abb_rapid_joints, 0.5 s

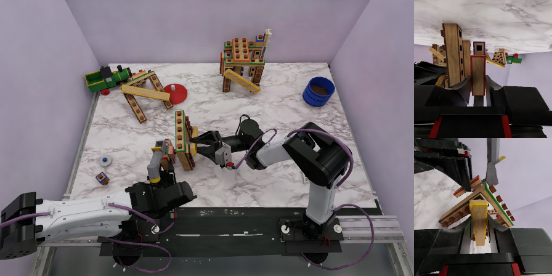R joints 40 112 44 69 -60 -53, 255 87 131, -19 98 0, 59 11 80, 31. L joints -72 54 24 -39 -48 112, 196 183 111, 77 -1 -63, -6 99 -9, 31. Camera -107 49 848, 48 -1 -88, -1 -100 0
T_ROB_R: MoveAbsJ [40.5,112.0,43.6,69.2,-60.3,-53.2], vmax, fine, tool0;
T_ROB_R: g_MoveTo 31.3;
T_ROB_L: MoveAbsJ [-72.4,53.5,24.2,-39.1,-47.5,112.0], vmax, fine, tool0;
T_ROB_L: g_MoveTo 31.2;

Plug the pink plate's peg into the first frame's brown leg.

T_ROB_R: g_MoveTo 0.0;
T_ROB_L: MoveAbsJ [-73.9,55.3,21.6,-33.4,-52.1,112.2], vmax, fine, tool0;
T_ROB_L: g_MoveTo 0.0;
